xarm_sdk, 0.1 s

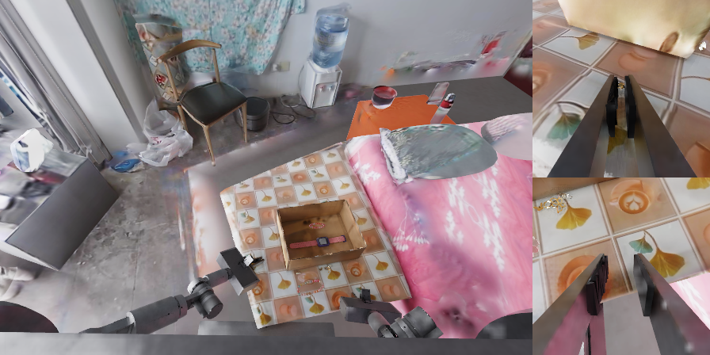R 327 -334 49, 57 -6 -82, -11 -99 -1, 24. L 468 29 26, 51 -67 -54, -79 -61 -1, 6. Base. Camera 64 0 1046, 64 1 -77, 1 -100 0
right.set_servo_cartesian([326.9, -333.7, 49.4, -179.6, -34.6, -6.6])
right.set_gripper_position(209)
left.set_servo_cartesian([468.4, 28.6, 25.5, -179.4, -57.2, -53.1])
left.set_gripper_position(56)
base.move(0.0, 0.0, 0.0)

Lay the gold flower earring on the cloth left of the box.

right.set_gripper_position(217)
left.set_servo_cartesian([468.5, 28.5, 25.8, -179.5, -57.2, -53.0])
left.set_gripper_position(189)
